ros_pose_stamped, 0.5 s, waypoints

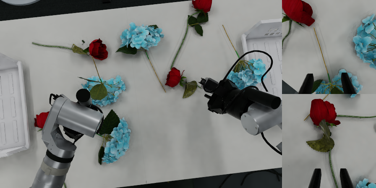R 349 -290 88, 46 33 -82, 80 -56 22, 33. L 286 182 121, 0 17 -99, 71 -69 -12, 51. Camera 231 -16 962, 16 -2 -99, -11 -99 0
right_pose: {position: {x: 0.3495, y: -0.2898, z: 0.0879}, orientation: {x: -0.831, y: -0.468, z: -0.298, w: 0.033}}
right_gripper: {position: 0.0333}
left_pose: {position: {x: 0.2856, y: 0.1823, z: 0.1213}, orientation: {x: -0.920, y: -0.383, z: -0.031, w: 0.080}}
left_gripper: {position: 0.0507}

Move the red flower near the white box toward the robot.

right_pose: {position: {x: 0.3500, y: -0.2896, z: 0.0884}, orientation: {x: -0.831, y: -0.468, z: -0.299, w: 0.034}}
right_gripper: {position: 0.0326}
left_pose: {position: {x: 0.2801, y: 0.1803, z: 0.1054}, orientation: {x: -0.848, y: -0.514, z: 0.070, w: 0.110}}
left_gripper: {position: 0.0418}
